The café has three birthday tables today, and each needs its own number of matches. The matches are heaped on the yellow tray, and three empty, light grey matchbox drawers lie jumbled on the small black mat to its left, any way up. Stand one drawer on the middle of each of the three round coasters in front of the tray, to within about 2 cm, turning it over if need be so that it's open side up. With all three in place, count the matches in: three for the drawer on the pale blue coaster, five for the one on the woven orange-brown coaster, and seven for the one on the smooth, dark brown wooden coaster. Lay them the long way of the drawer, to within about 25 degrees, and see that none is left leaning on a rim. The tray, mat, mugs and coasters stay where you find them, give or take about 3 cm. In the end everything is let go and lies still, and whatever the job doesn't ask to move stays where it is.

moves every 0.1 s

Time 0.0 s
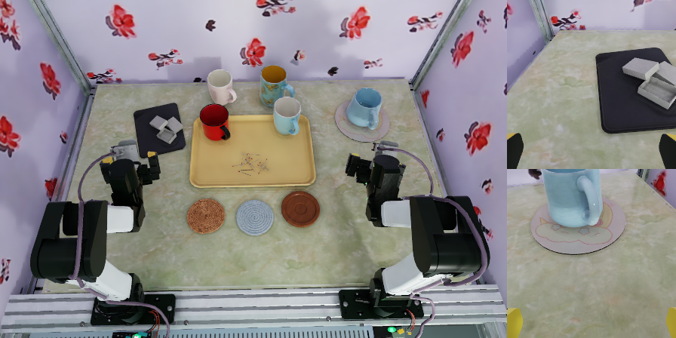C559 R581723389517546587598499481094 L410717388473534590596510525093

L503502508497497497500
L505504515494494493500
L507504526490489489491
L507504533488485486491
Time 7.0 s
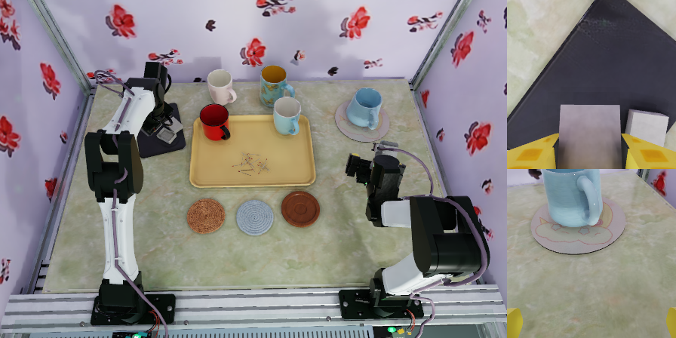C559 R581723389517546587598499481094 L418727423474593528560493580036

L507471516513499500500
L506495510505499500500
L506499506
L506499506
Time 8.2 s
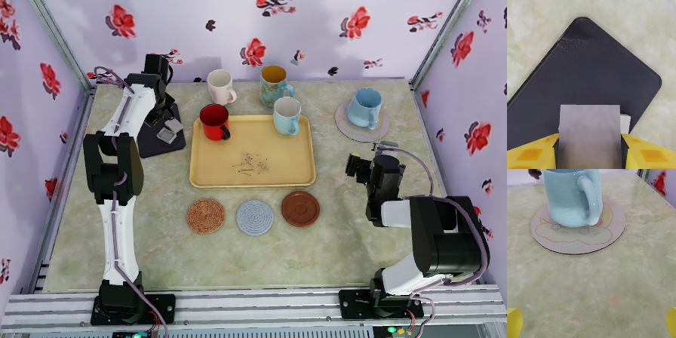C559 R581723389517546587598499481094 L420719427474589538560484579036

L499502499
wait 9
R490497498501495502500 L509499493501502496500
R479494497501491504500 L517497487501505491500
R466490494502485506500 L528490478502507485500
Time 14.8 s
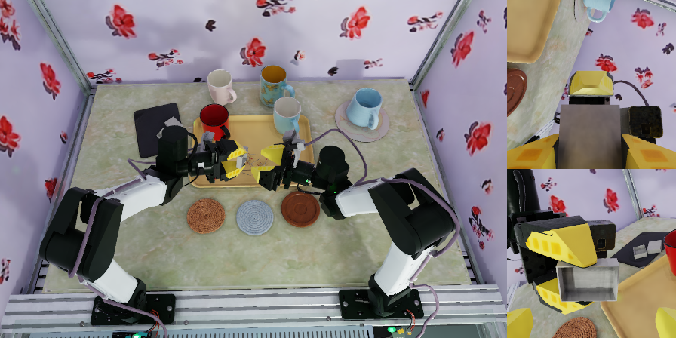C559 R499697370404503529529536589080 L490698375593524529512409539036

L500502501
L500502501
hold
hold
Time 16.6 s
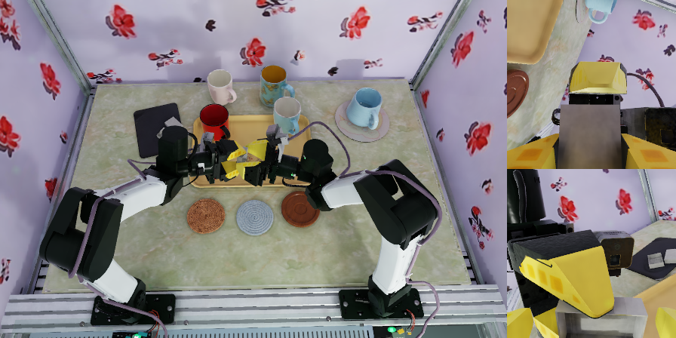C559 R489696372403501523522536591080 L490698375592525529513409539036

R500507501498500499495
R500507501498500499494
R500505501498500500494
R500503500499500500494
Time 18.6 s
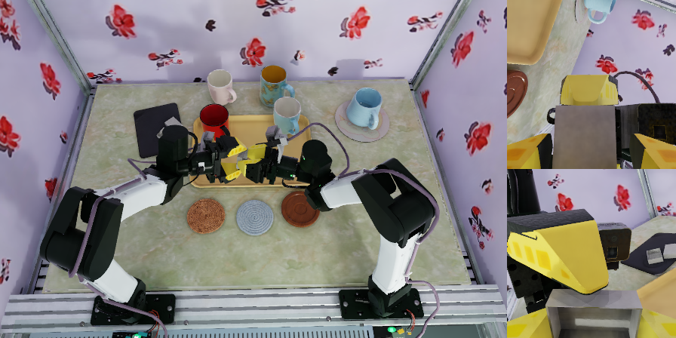C559 R489698373403502523522537590050 L490698375592525529512409539053

hold
L499502499
hold
R511499498 L488499497
R522499496 L478497494
R530502492502498496500 L465496491501501502500
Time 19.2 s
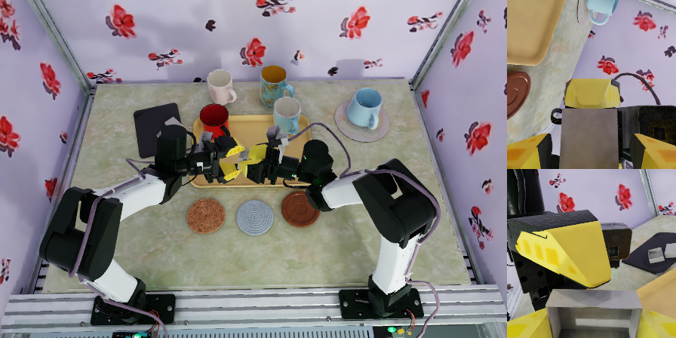C559 R491697372403502522521538590050 L487698376592526530513409539053

R535506489503496492500 L455493489503503503500
R527507489504495492500 L464494486503504503500
R520514487505492486500 L472503492504509509500
R517523485505490481500 L478511500505513514500
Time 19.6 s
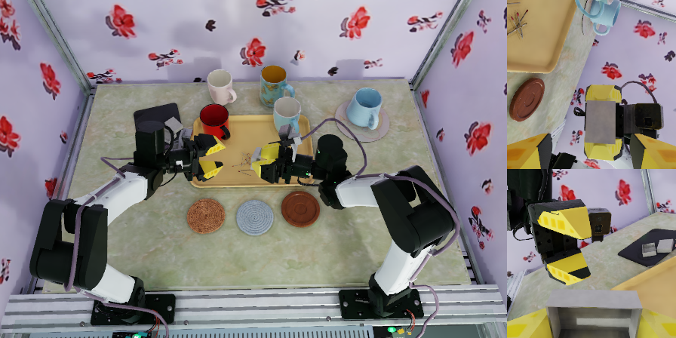C559 R498697371402509519521532592050 L476697377590531531519408535053

R518526485506488477500 L476513509508515517500
R519522488508487477500 L472521512508514519500
R519522488509486476500 L471529506505515521500
R520525485508486476500 L472529503505516521500
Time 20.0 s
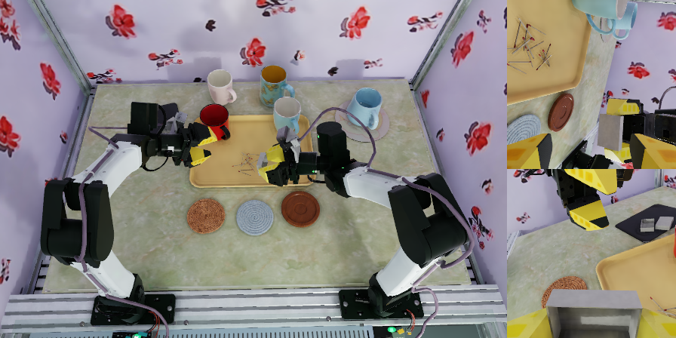C559 R502701370405529511517520597050 L468700385586545525541411520053

R521527482507486475500 L471527505506515522506
R523527480506486475500 L469527506506514522506
R523525481507486475500 L469527506506513522500
R524525482507486474500 L468527507506513522500
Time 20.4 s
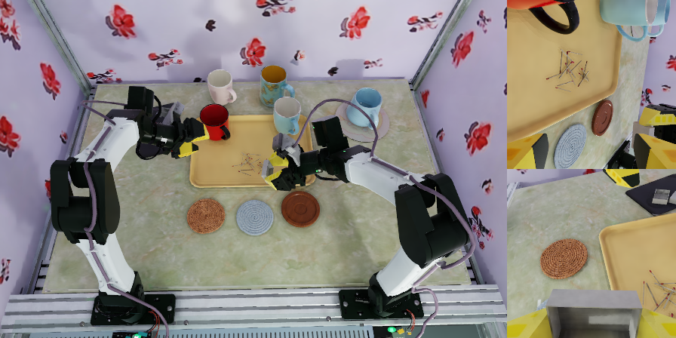C559 R506706366412548502507509599050 L460706392577560520561421504058

R525526483507486474500 L468526508505513523500
R526528483506487473500 L467525510505513523500
R526530483505487473500 L466525511505512523500
R526531484504487473500 L466525510505512522500
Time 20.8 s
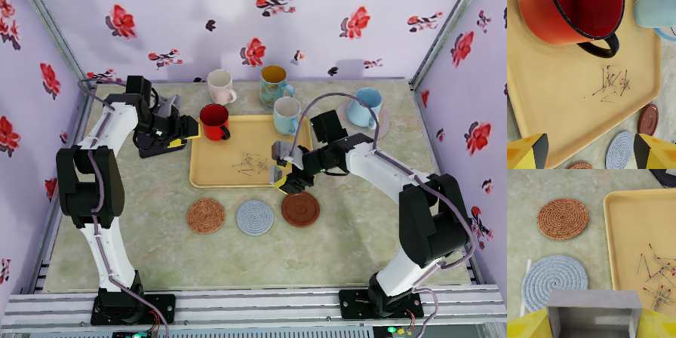C559 R510708365423564500499498600050 L453710399566573520575435489058

R524531484504486473500 L465525510505512522505
R524531483503486472500 L465525512505512523505
R525532483503486472500 L465525513505511523500
R526530484503486472500 L464524513505511523500
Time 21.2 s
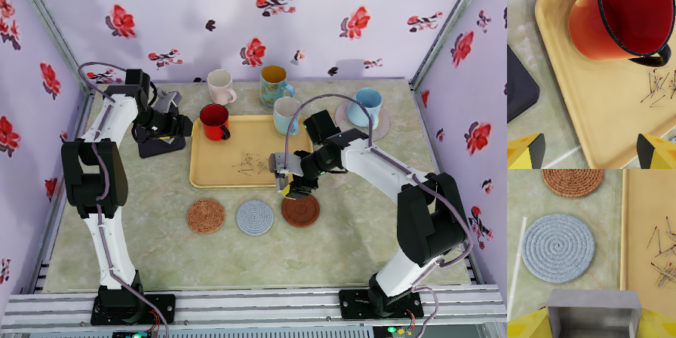C559 R515714362443582499485491598050 L444716407548585522586458472062

R526529485504487472500 L464524513505511523500
R527528486504487472500 L463524515505511523500
R527527487504487472500 L463524516506511523500
R527525488503488473500 L464523515505510521500
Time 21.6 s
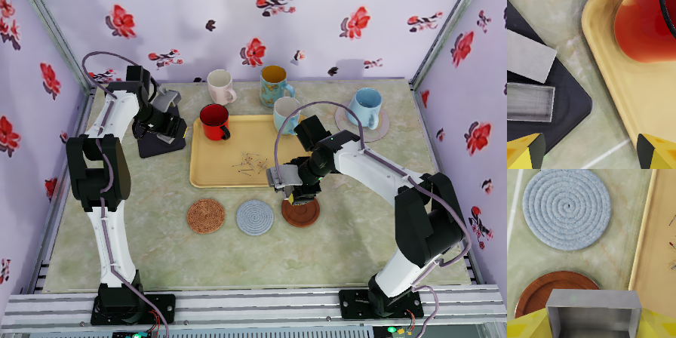C559 R520719360463593501471487595050 L436722413532592525589480459062

R523521490501490478500 L471519509503507516500
R522520490500492480500 L474515512504506514505
R521519490500492481500 L476512512505505513505
R520518490499493482500 L478511513505504512500
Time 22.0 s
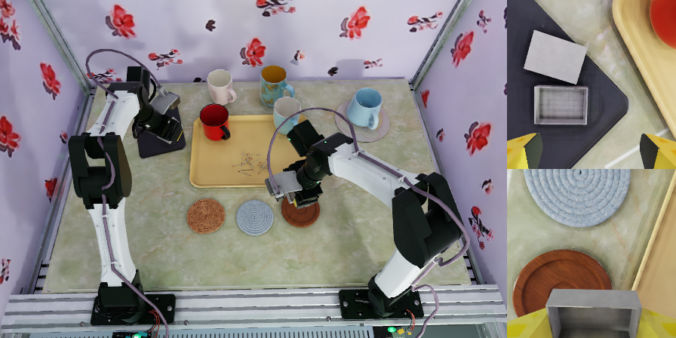C559 R523721359476597505463486592050 L430726416520594527587495452067

R519518489498493484500 L479511512504503510500
R519517489497495486500 L482511509503502508500
R519518488497494485500 L485509506501501505500
R519519487497494484500 L488507504500500503500
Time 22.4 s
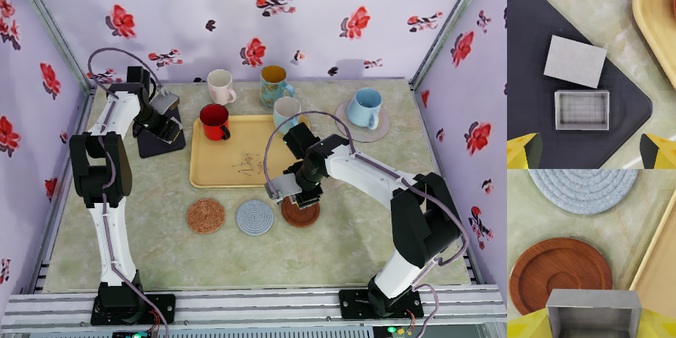C559 R524722359483598508459485590050 L428727418515594530586503448067

R521521485497493483500 L490506502
R522522484497493482500 L492506501
R523522484496494483500 L492506500
R521521484495496485500 L492506500
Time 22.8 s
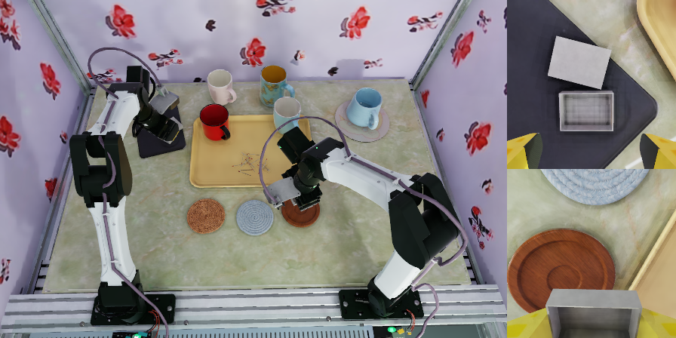C559 R525723359491599512454485587050 L427727419514594530585504448067

R520519485494497488500 L493505499
R519519485493498489500 L496504499
R518518485492498490500
R517518485492498491500
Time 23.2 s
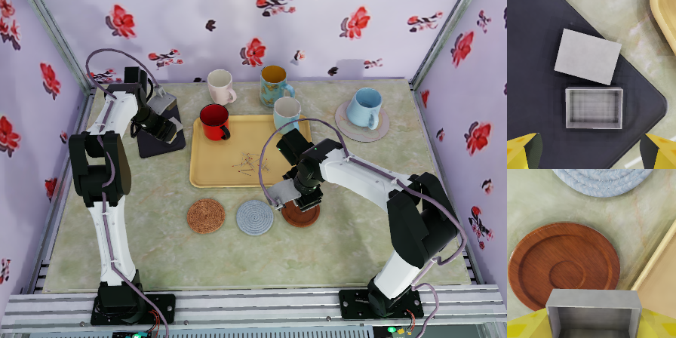C559 R527725358496599512452488587050 L425728419513595530586504449067

R515515486493498492500
R510509490495498495500
R505503496498499498500
hold
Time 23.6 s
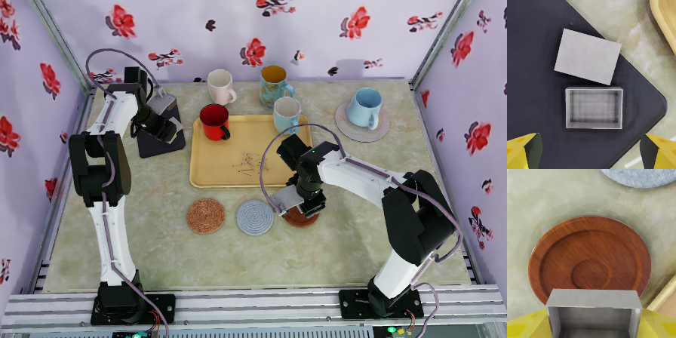C559 R530728355501600507450495586050 L425728419513595530586504449067

hold
hold
R500507501499500497500
R500513501498500495500
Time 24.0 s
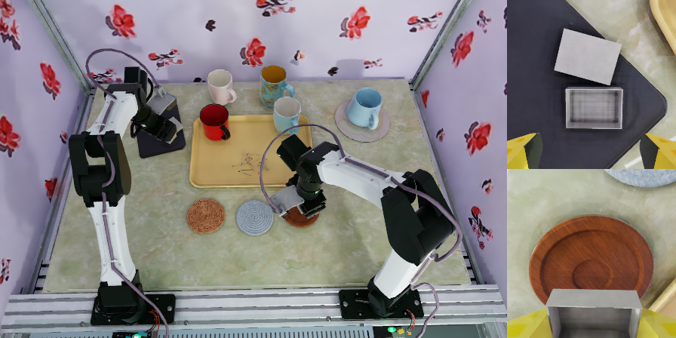C559 R530728355501600506450495586050 L425728419513595530586504449067

R500519502496500493500
R498518503497501493500
R495513504498501495500
R493508507499501497500
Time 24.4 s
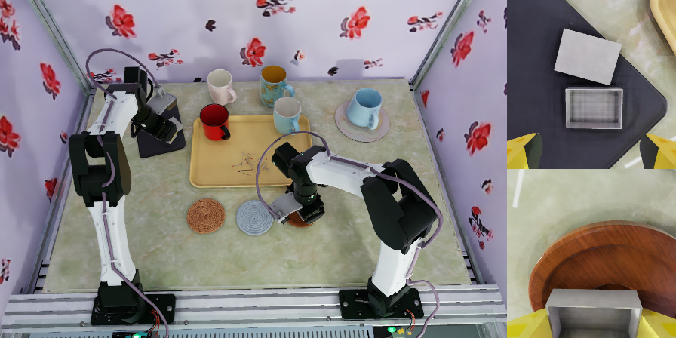C559 R532737353511599498449507586050 L425728419513595530586504449067

R492500509
R493498508
R494498506
R494498506
R494498506502502501500
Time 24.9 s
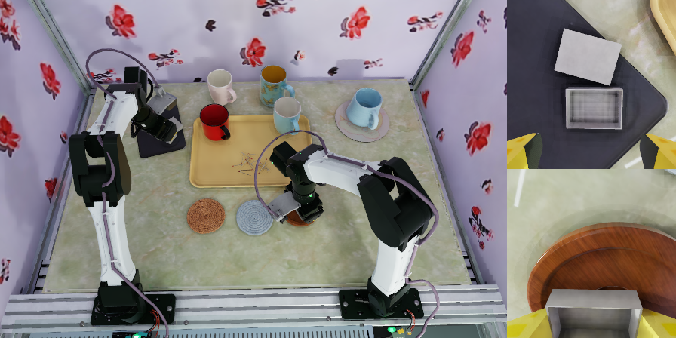C559 R531737354512599498449508585050 L425728419513595530586504449067

R494498506502502501500
R494498505502502501515
R495498504502501501515
R496498503502501501510
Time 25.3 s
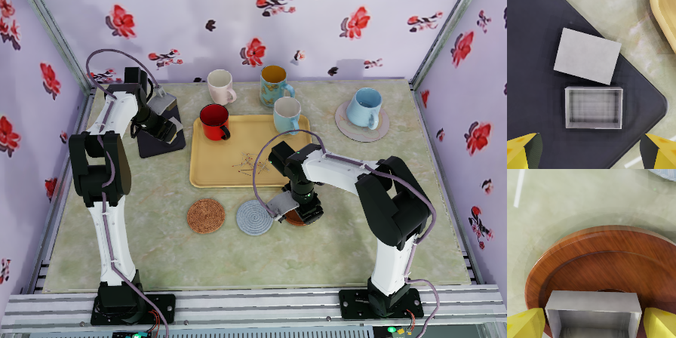C559 R530737355512599498450508586064 L425729419513595529586504449067

R497498503
R498498503
R498498503
R498486503
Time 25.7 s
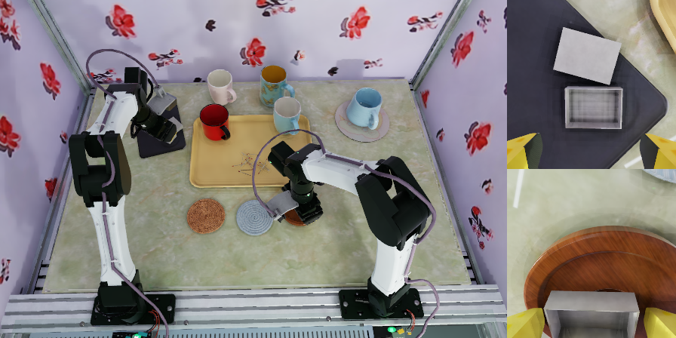C559 R530737355512599498450508586065 L425729419513595529586504449067

R498475503
R509460503501504501500
R523451499500508501500
R539455497500513502500
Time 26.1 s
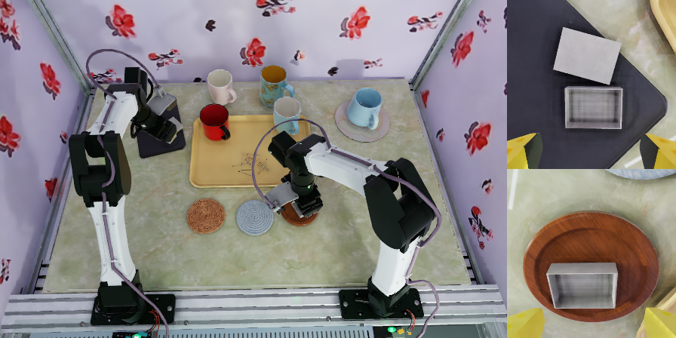C559 R529730358510599501451504587065 L425729419513595529586504449067

R549464498500516502500
R549476496499517502500
R547484493498516502500
R546488490498516503500
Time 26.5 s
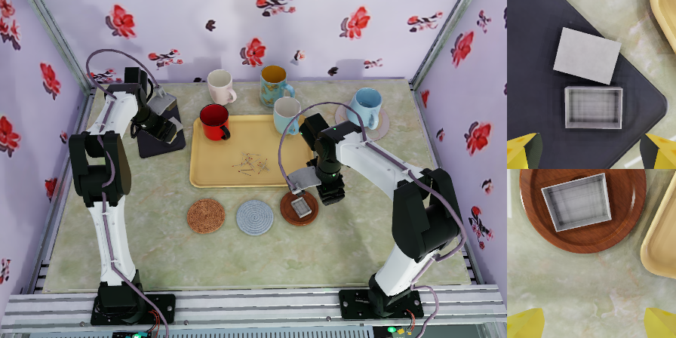C559 R543720362508600504468498595065 L425729419513595529586504449067

R543489489497515503500
R530491488497511503500
R522493487497508504500
R519494487497507504500
